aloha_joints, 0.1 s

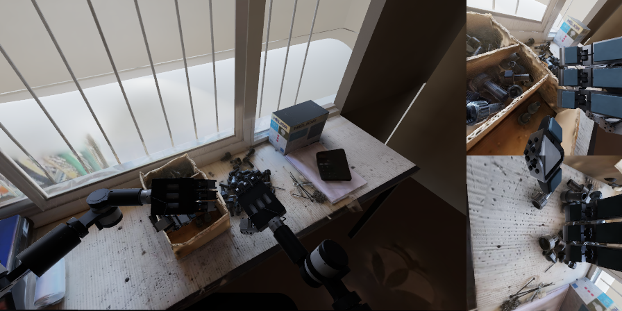R joints 91 -96 -93 -83 -80 -8 44, 463 -61 65, 19 -22 -96, -97 11 -22, 36, tips -113 -65 131, -105 -106 131, -80 -125 131, -58 -145 124. L joints -92 -51 -75 86 -130 -63 -45, 434 111 135, 48 -11 -87, 51 -77 38, 24, tips -112 70 127, -95 96 127, -73 116 124, -50 134 117. Torso joints 10. Base. Camera 40 1 779, 71 0 -71, 0 -100 0
[-1.609, -0.883, -1.308, 1.504, -2.274, -1.093, -0.790, 0.21, -0.112, 0.070, 0.127, -0.095, 0.096, 0.127, -0.073, 0.116, 0.124, -0.050, 0.134, 0.117, 1.593, -1.678, -1.619, -1.457, -1.404, -0.142, 0.768, 0.32, -0.113, -0.065, 0.131, -0.105, -0.106, 0.131, -0.080, -0.125, 0.131, -0.058, -0.145, 0.124, 0.010, 0.000, 0.000, 0.000]

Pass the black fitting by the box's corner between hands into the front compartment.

[-1.609, -0.883, -1.308, 1.504, -2.274, -1.093, -0.790, 0.20, -0.112, 0.070, 0.127, -0.095, 0.096, 0.127, -0.073, 0.116, 0.123, -0.050, 0.134, 0.117, 1.593, -1.664, -1.655, -1.456, -1.358, -0.103, 0.740, 0.31, -0.113, -0.064, 0.131, -0.105, -0.107, 0.131, -0.080, -0.125, 0.131, -0.058, -0.145, 0.124, 0.010, 0.000, 0.000, -0.001]
